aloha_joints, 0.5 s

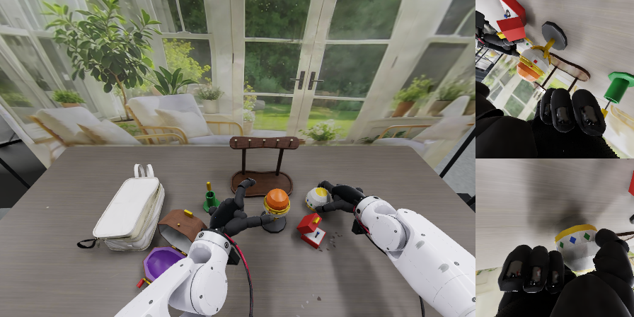R joints -66 -59 64 -52 -44 -13 3, 581 -292 28, 17 60 -78, -95 30 2, 69, tips -45 -104 210, -27 -191 207, -10 -118 108, 4 -116 107, 15 -113 96. L joints 84 -77 -48 -86 37 17 18, 480 -55 131, 27 -90 -33, 96 29 0, 91, tips -63 103 195, -44 215 193, -8 128 111, 4 125 96, 20 119 86. Camera 167 -8 616, 73 1 -68, 2 -100 0
[1.471, -1.345, -0.833, -1.505, 0.643, 0.305, 0.309, 0.98, -0.063, 0.103, 0.195, -0.044, 0.215, 0.193, -0.008, 0.128, 0.111, 0.004, 0.125, 0.096, 0.020, 0.119, 0.086, -1.160, -1.030, 1.108, -0.907, -0.765, -0.228, 0.045, 0.70, -0.045, -0.104, 0.210, -0.027, -0.191, 0.207, -0.010, -0.118, 0.108, 0.004, -0.116, 0.107, 0.015, -0.113, 0.096]

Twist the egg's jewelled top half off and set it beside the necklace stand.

[1.472, -1.345, -0.829, -1.510, 0.645, 0.303, 0.306, 1.00, -0.063, 0.103, 0.196, -0.044, 0.215, 0.193, -0.008, 0.128, 0.111, 0.004, 0.125, 0.096, 0.020, 0.119, 0.086, -1.139, -1.062, 1.100, -0.841, -0.779, -0.234, 0.000, 0.26, -0.044, -0.104, 0.210, -0.027, -0.191, 0.207, -0.010, -0.118, 0.108, 0.004, -0.116, 0.107, 0.015, -0.113, 0.096]
